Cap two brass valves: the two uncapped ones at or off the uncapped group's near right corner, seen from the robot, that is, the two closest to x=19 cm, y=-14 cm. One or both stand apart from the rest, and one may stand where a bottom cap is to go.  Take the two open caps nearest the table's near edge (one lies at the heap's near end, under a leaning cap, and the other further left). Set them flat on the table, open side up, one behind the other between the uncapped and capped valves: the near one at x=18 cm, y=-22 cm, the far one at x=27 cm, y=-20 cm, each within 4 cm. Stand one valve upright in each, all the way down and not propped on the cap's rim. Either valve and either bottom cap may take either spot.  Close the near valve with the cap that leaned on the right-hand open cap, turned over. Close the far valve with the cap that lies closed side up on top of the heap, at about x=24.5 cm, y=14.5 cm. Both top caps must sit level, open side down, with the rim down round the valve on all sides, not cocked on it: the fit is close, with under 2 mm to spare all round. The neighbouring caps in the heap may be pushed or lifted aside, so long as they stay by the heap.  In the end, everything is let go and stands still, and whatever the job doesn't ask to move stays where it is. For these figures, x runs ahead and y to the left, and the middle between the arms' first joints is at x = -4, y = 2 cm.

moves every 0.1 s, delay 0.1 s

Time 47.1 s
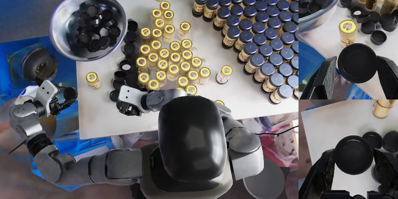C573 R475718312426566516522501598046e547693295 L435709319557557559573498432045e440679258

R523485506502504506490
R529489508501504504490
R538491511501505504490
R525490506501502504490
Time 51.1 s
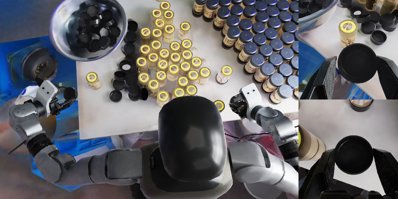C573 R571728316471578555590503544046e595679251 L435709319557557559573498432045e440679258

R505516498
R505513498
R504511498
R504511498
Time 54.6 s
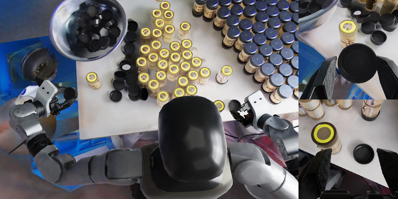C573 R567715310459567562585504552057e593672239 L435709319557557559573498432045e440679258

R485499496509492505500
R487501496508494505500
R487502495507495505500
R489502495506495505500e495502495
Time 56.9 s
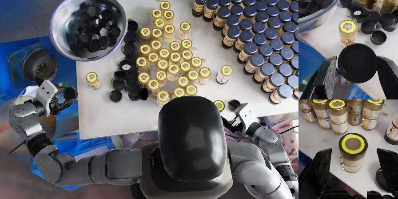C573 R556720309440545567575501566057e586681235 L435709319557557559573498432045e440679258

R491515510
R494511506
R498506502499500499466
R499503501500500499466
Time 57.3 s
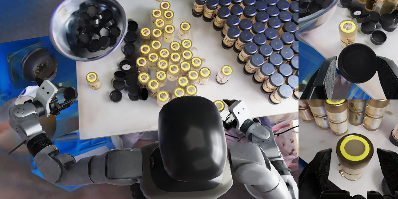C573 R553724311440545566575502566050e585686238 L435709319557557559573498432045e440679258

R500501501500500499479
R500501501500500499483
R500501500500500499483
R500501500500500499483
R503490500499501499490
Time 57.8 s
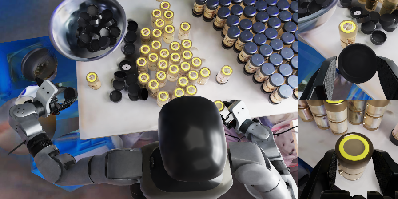C573 R553724312440545566575501566041e585685238 L435709319557557559573498432045e440679258

R506478500498502499490
R516476508495507496490
R520476519495510496490
R516483519497509497490
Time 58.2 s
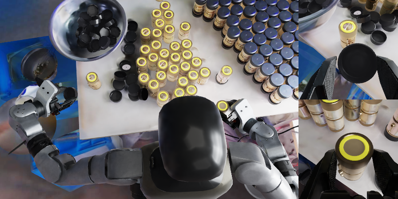C573 R557721312446553566578502563041e588682238 L435709319557557559573498432045e440679258

R515489516496509497490
R514491515496508497490
R515491517496508496490
R512492515496507497490
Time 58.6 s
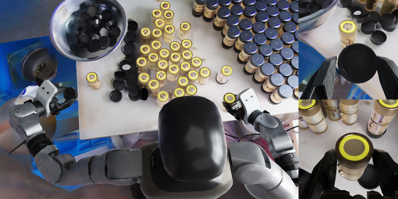C573 R563719317456560566584502554041e591681243 L435709319557557559573498432045e440679258

R508493511498505498490
R507493509499504499490
R506492509500503499490
R507491510501503499490
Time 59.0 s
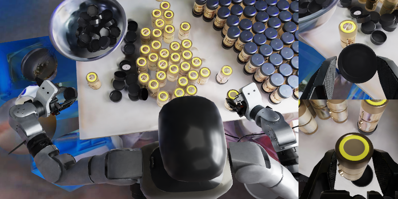C573 R566719319462566565587503549041e592681247 L435709319557557559573498432045e440679258

R507492510501503499490
R507493509501503499490
R507492510501503498490
R506492509501503499490
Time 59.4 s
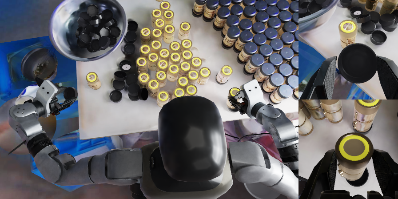C573 R567718321465568564589503546041e593681249 L435709319557557559573498432045e440679258

R504492508
R502493506
R502493506503500500490
R502492507504500500490
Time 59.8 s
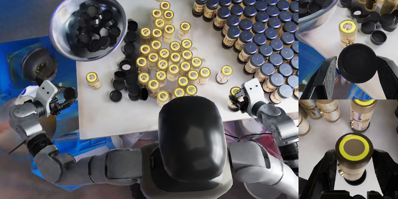C573 R568718321466569564590503544041e594681250 L435709319557557559573498432045e440679258

R502492507504500500490
R501493506504500500490
R500495504
R500498502
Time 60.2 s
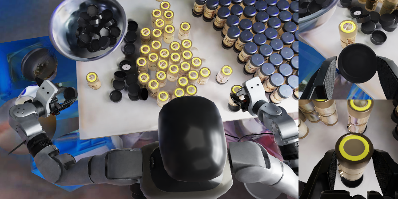C573 R569717322467568566590501544041e594681250 L435709319557557559573498432045e440679258

hold
hold
hold
hold
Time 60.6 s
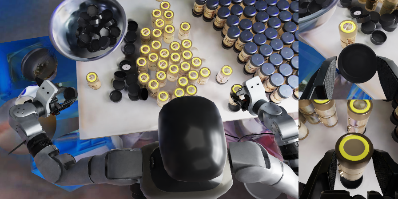C573 R569716323467567566590501544041e594680250 L435709319557557559573498432045e440679258

R503503494
R505506489
R508508485
R508507486
R505507492
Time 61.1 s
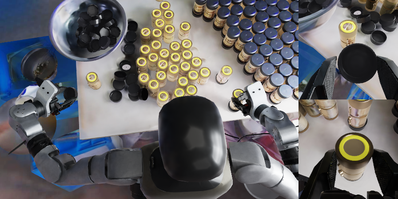C573 R570719319467568566590502544041e593680246 L435709319557557559573498432045e440679258

R503508498
R499508501
R498508501
R497505502
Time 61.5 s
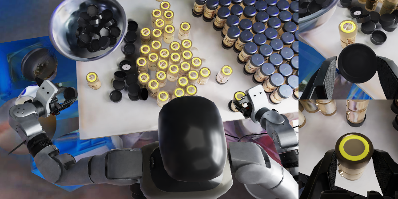C573 R571721318467567567590501544041e592680244 L435709319557557559573498432045e440679258

R497504504
R499504500505501503490
R501504495509501506490
R502503494510501505490
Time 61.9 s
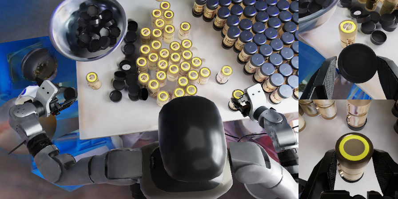C573 R571721319465563570590501544041e591681244 L435709319557557559573498432045e440679258

R502504494508499504490
R501504494508499504490
R502504493509500504490
R501504492509500504490
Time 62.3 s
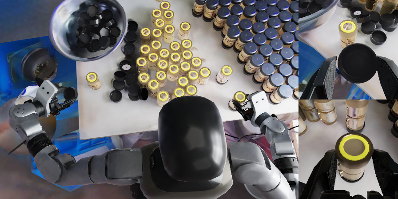C573 R572721318462552577590501544041e587684239 L435709319557557559573498432045e440679258

R500504494505500503490
R499504496
R499504496
R499504496
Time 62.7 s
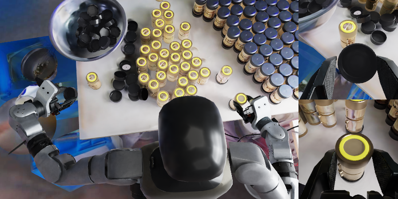C573 R572721317461545580590500544041e585685237 L435709319557557559573498432045e440679258

R498504496
R498504497
R498503497
R498503497
R499503497
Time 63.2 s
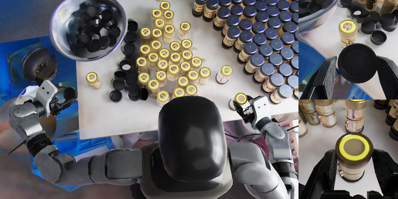C573 R572721317461544581590500544041e584685237 L435709319557557559573498432045e440679258

R499503498
R499503498
R499503498
R500502498
R500502498
R500502498
R500502499
R500502499
R500502499
hold
R500501499499500500515
R501501499499500500515
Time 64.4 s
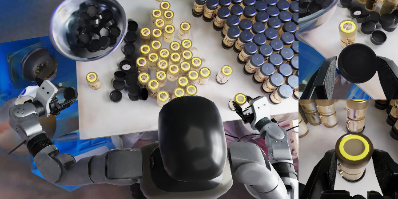C573 R572722317461545580590500544042e584685237 L435709319557557559573498432045e440679258

R501500500500500500512
R502493506504500499500
R501493505504500499500
R501495504
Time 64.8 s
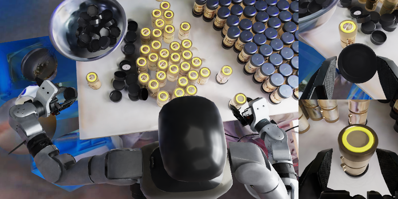C573 R571723316460547579590502544055e584685236 L435709319557557559573498432045e440679258

R501497502
R501484500 L506498500501501499490
R502470497 L512496501502502497490
R499459497499500503500 L520492502504504494490
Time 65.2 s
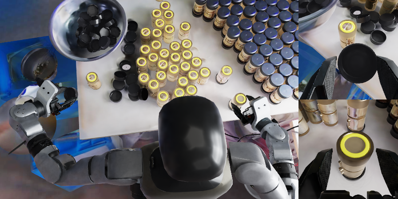C573 R572720316461546580590500544055e585684236 L436709319557557559572498431045e440679258

R496456498500499505500 L525489503505505492490
R494456499499499507500 L527488503505505492490e500498492
R489466501498498512506 L532485503507506491490e500498491
R482474504497497517506 L538483503508507489490
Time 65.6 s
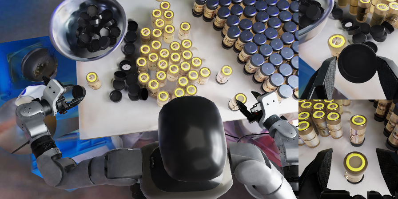C573 R571706315457544579589504546056e588677234 L443706320564550558569496427045e440680255

R485485504497497515500 L533485503507506489490
R484489504496497516500 L533485503506507489490
R483491505496496518500 L535484503507507489490
R486493504496497516500 L531487503506506491490
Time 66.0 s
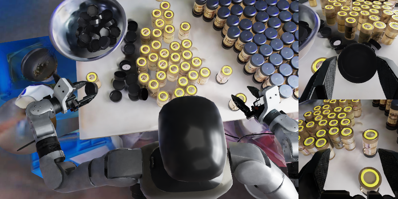C573 R565699317447538576584521549060e590676237 L455701321574537556562495422045e441681254

R485495503495497517500 L532486503507506490490
R483493503494496518500 L534485503507507489490
R485494503495497515500 L530487502506506490490e503506502
R485494502495496516500 L531486501506507490490
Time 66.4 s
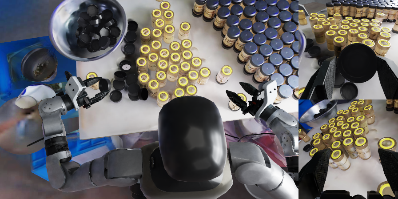C573 R559696319437529572576538552060e592678241 L466697322581524553556494417045e442685254

R483493503495496518500 L535485502507507489490
R486494503495497516500 L531487502506506490490
R485494503495496517500 L532486501506507491490
R484493504495496518500 L535485501507508490490
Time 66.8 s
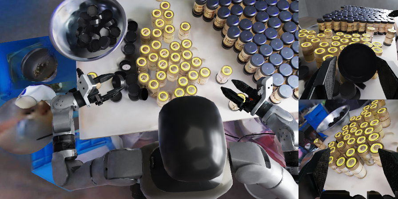C573 R554693320429519568566552554060e592680245 L476693323587512548549495413045e444688256

R486494504496496515500 L530487501506507490490
R485494503495496516500 L531487501506507490490
R483492504495495518500 L534485501507507489490
R486493503495496516500 L531487500506507490490
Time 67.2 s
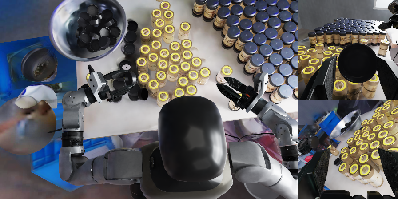C573 R549690322423508564553565555060e592683249 L486688324591499542542496409045e447691259

R486494503495496516500 L532487500506507491490
R484493503495496518500 L535486501506507490490
R485493504496496516500 L532488500506507491490
R485493503495495516500 L533489500506507492490
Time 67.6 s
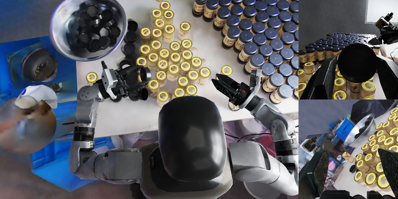C573 R544687324420495560537575555060e590687253 L497683325592484535535498406045e451696263

R483492504495495517500 L536487500507508491490
R485493503495496516500 L532489501506507492490
R483492504495495517500 L532490501506507492490
R481490504495494518500 L533490501506506492490
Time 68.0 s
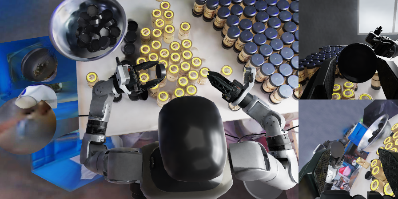C573 R539684325420483557520582553060e587691256 L507679326593472526527502404045e457700269

R484492504496495515500e482518511 L528491500505505494490
R483493503496495516500e479519509 L521495499503504496490
R483491503496495516500 L517496498503504497490
R484492503497495513500 L515495498503504497490
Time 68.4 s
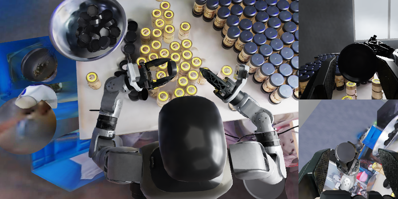C573 R534681327422469555502586550060e582697260 L515676327591464520524504403045e462701273

R485493502497494512500 L510497498502503499490
R486494502497495511500 L507498498
R487493501497495511500e480511507 L506498497
R488493500498496509500e480511505 L505498497
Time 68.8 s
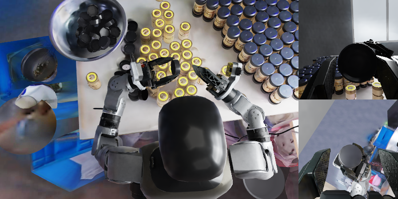C573 R529679329425461553488587547060e577700263 L517676327591463519523505403045e464702274

R490494500499496507500 L505498497
R492497500500497503500 L505498497e506503501
R492497500500497504500 L504498498e506502501
R490496499499497505500 L503498499
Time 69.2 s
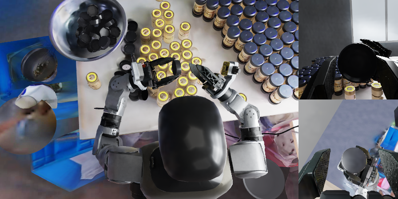C573 R528678330427456553481587546060e572703264 L517676327591462518521505402045e465702274

R489495499499496506500e483506505
R491495499500497505500e483506504
R493496499500497503500
R495499498
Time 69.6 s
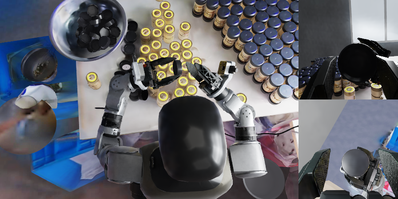C573 R526677330429453552476586545060e568704264 L518675326591463517521506402045e466702274

R495498498501497501500
R495497497501497501500
R495496497501497501500
R495497497
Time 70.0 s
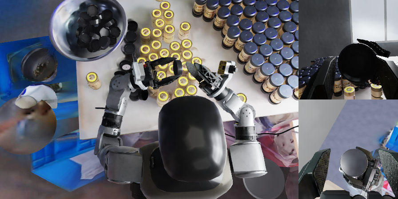C573 R526677330429453552476586544060e568704265 L518675326591463517521506402045e466702274

R496497498
R498498499
hold
hold
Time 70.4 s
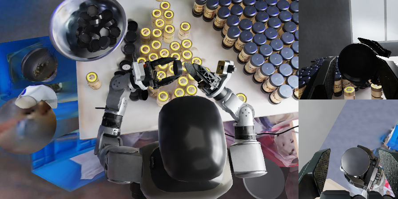C573 R525676330428453551475586544060e568704265 L518675326591463517521506402045e466702274

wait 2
R493502498
R487504497
R486505497
R488503497
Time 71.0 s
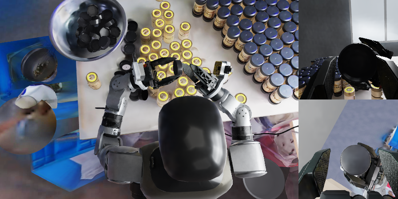C573 R522677329428452550473586544060e566705265 L518675326591462517521506402045e466702274

R489501497
R490501498e486503497
R491502499e486503498
R493502499
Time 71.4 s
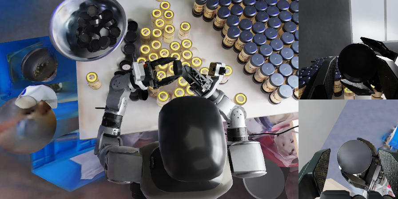C573 R519676328429451550473585544060e563706264 L518675326591463517521506402045e466702274

R495502499
R494501498
R493501498
R494501498
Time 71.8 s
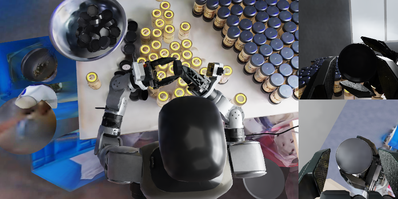C573 R517676328428452550474586545060e560706264 L518675326591463517521506402045e466702274

R496502499500501499473
R498502500500501499473
R498502500500500499484
R499501500500500499489
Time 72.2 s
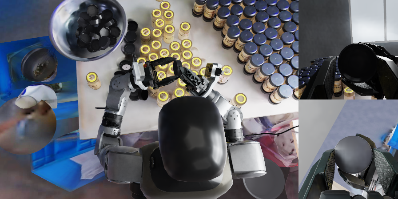C573 R516676328428452550474586545045e560706263 L518675326591462517521506402045e466702274

R499501500500500499489
R499501500500500500489
hold
hold
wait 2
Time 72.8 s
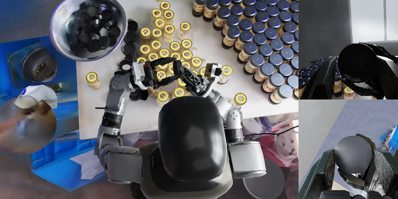C573 R516676328428452550474586545045e560706263 L518675326591462517521507402045e466702274

L500501500500500500514
L500501500500500500512
L500501500500500500508
hold
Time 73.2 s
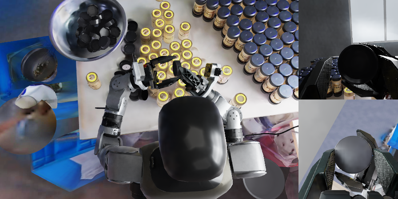C573 R516677328428452550475586545045e560706263 L518675326591463517521506402056e465702274

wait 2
R514503503500500499490 L486499497
R528505505500500498490 L472497494499500501500
R538508502504501492490 L464505495495499507500
R539508498507502487490 L467512497492499512500
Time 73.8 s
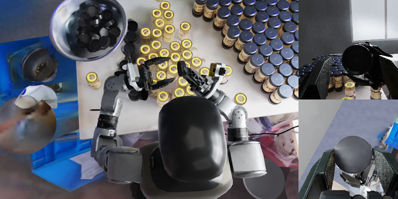C573 R521679328426455550478587544045e564705264 L513676326592466518521506402056e462701273

R537510495509502482490 L473520501489498516500
R536513495509502480490 L477523502489498518500
R535513495509503480490 L479524503488498518500
R536513495509503480490 L480525503488498518500
